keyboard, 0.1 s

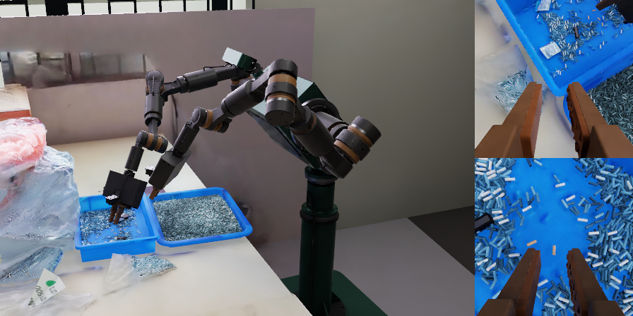R -400 797 1605, -30 87 -40, -81 -1 59, 15. L -240 643 1458, -49 87 10, 26 3 96, 14. Base. Head 0 62. Camera 840, 0 34 94, 100 0 0

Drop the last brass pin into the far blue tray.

R> a1 r11 w3 x2
